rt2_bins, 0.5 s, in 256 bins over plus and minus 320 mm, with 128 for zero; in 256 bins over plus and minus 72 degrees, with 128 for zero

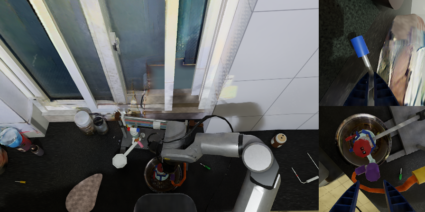R 311 -70 232, -1 -1 -100, 85 -53 0, 40. L 149 804 62, 49 71 -51, 24 45 86, 7. Camera 45 -24 1316, 45 1 -89, -1 -100 -2

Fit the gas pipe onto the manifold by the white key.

0 128 128 128 128 128 128 153 128 128 136 128 128 128 255
